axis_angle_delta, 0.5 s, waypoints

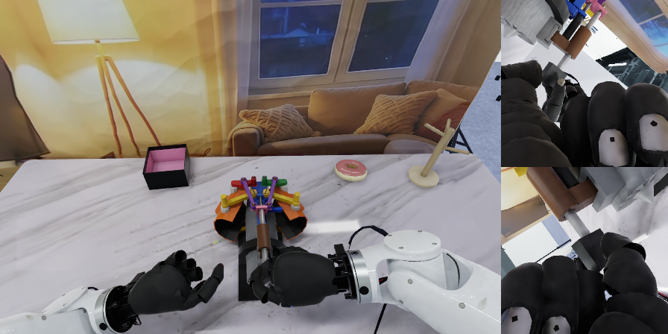R 339 -41 182, 49 46 -74, 3 -86 -51, 24, tips -55 -113 190, -44 -146 200, -50 -116 104, -25 -109 113, -14 -106 108. L 334 69 186, 44 -80 -40, 2 -44 90, 46, tips -29 109 212, -15 158 215, -23 116 122, -2 109 119, 11 106 111. Camera 88 -19 703, 71 2 -70, 1 -100 -2

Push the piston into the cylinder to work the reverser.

right position: -0.4 0.4 -0.4; rotation: -0.24 -0.74 0.63 0.2; gripper: 0.0; thumb: 0.6 -0.6 -0.2; index: 0.5 0.9 -0.6; ring: 0.0 0.0 0.0
left position: 0.0 0.0 0.1; rotation: -0.14 0.86 -0.50 0.6; gripper: 4.9; thumb: 0.0 0.0 0.0; index: 0.0 0.0 0.0
